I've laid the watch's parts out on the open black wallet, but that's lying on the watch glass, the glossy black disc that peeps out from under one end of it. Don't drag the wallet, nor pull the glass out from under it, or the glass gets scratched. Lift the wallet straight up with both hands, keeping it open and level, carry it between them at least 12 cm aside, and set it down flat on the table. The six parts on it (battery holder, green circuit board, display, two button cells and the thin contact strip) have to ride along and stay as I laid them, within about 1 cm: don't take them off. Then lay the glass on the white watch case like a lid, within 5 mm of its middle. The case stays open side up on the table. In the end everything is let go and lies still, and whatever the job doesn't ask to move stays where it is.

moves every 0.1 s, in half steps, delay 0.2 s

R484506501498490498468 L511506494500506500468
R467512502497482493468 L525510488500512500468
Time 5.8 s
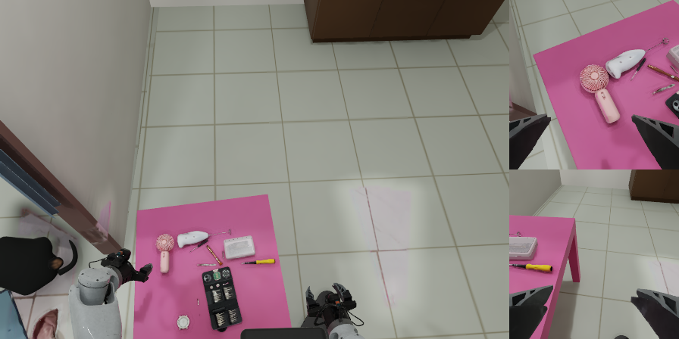C562 R558817314486557581598499518079e581735199 L407817335520582554594500465079e428747230

R448516505494472489483 L539518479500518498482
R436520506492464488500 L546522474500522498500
R433518510494462489500 L548526470500522500500
R435520508494462489500 L550526471500522500500
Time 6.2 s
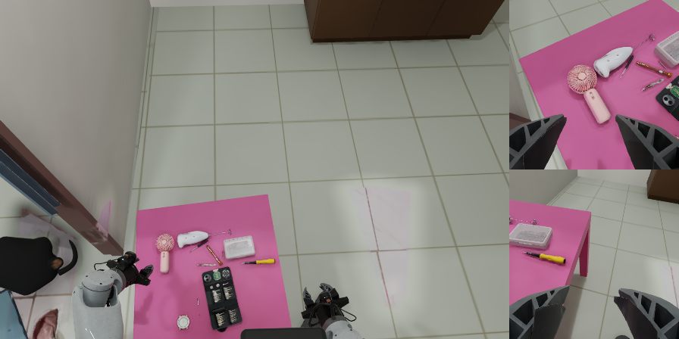C562 R550819314477561576594495533048e584736202 L413819332526581552590499456048e428746228

R433520508494462489500 L550524473498522500500
R435520510494464487500 L550524473498522500500
R433520510496464489500 L550522473500522498500
R433520510496462489500 L550524471500522498500
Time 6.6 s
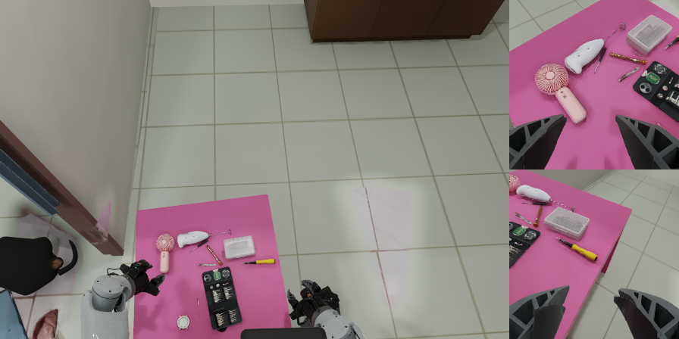C562 R537824315463567564581489558048e589741212 L423824327534581548582499442047e428746226

R437522509494462487500 L548526470500522500500
R435518510494462487500 L550526471500524500500
R435518512494464489500 L550526473498524498500
R435518512494464489500 L548526472498522498500
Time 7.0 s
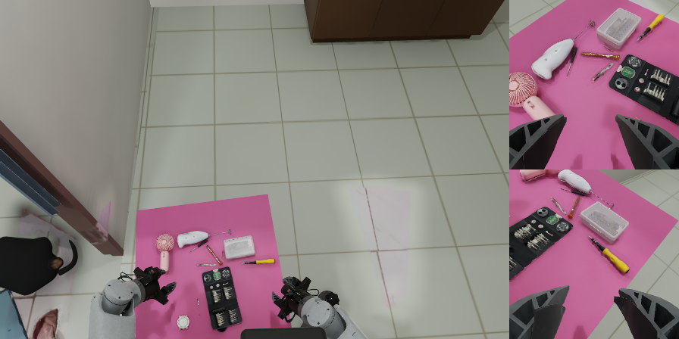C562 R523829316454574549561486578048e590746225 L433829322542580542571500430047e428746225

R437520512494462487500 L547524476500522500500
R433518512496462489500 L547526476500522500500
R435522512496464489500 L549528479500522498500
R435526510494464487500 L549530479500522498500
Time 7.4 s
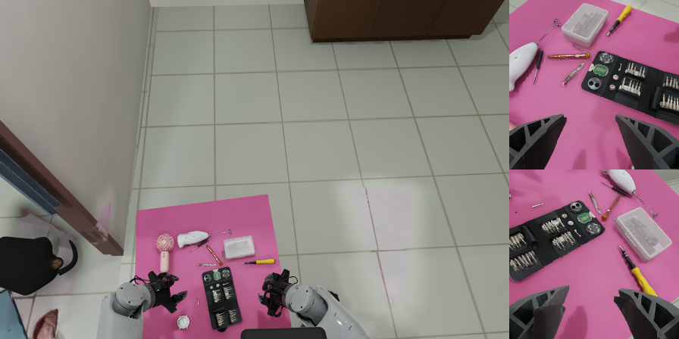C562 R510833317450580531536486592048e587750240 L443834317549580535558500419047e428746225

R435526508494464487500 L548532483500522498500
R435528508494462489500 L548534485500522498500
R462516507497478493500 L528520491500514500500
R472516509499482494500 L523520494498512500500
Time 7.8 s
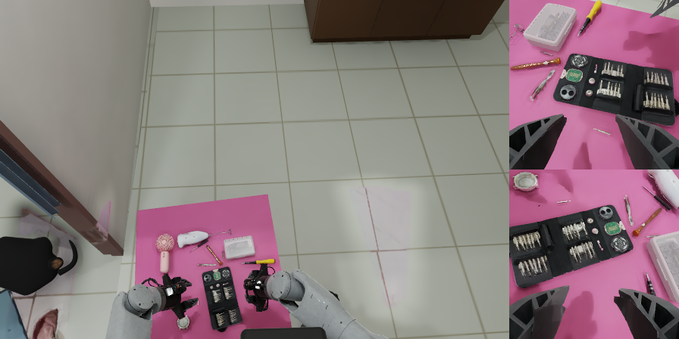C562 R497839317451586514508489599048e579752256 L453840313555579527544500410047e429747228

R470528498496478491500 L523524494500514500500
R463524501495478493500 L527524495500514500500
R477512504499488496500 L517514497500508500500
R487512502499490496500 L512512502500506498500
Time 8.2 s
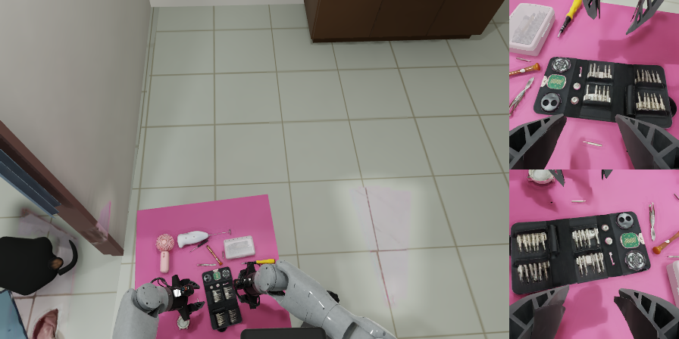C562 R490844317454589504492492599048e571752266 L458845311557579521535500406047e430748232

R486516497497488495500 L510516502500506500500
R486516499499488496500 L510516500500506500500
R486512499498490498500 L510512500
R491510496498492498500 L506510501500504500500
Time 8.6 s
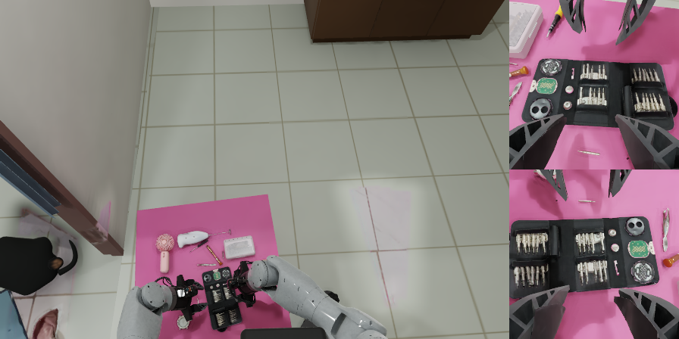C562 R487847317457590499484494598048e565751271 L461848311558579518530500405047e431749235

R492508499498494498500 L508508501
R492508499498494498500 L506506501500504500500
R492508499498494498500 L506508499
R490508498498494498500 L506508501500504500500
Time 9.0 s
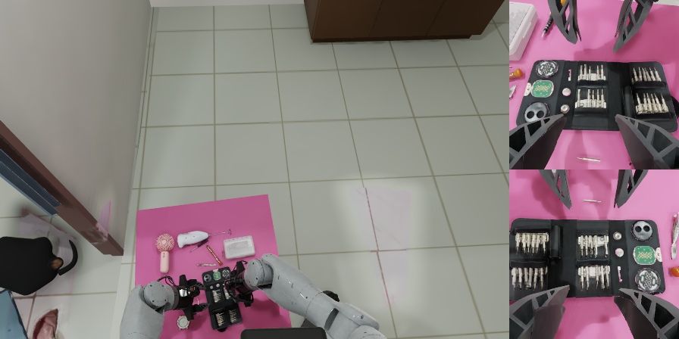C562 R485849317458591496478495597048e561750274 L462849311559579516527500404047e432750238

R494506499 L506506501
R496502499
hold
hold
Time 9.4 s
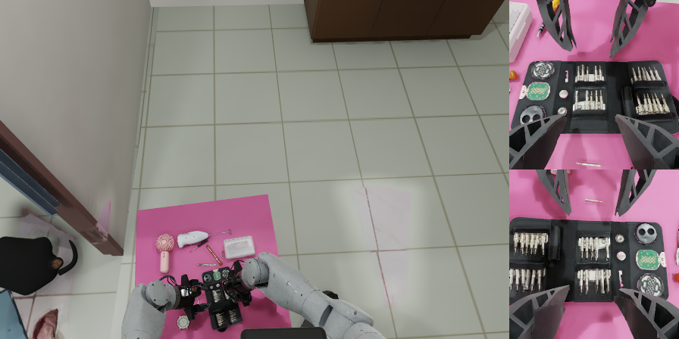C562 R484850317460591494475496597048e558749275 L463851312559579515525500403047e433750239

hold
R486510497 L511512504
R476520498498498500500 L521522510
R476520498 L524522511
R482516501498500498500 L519518510
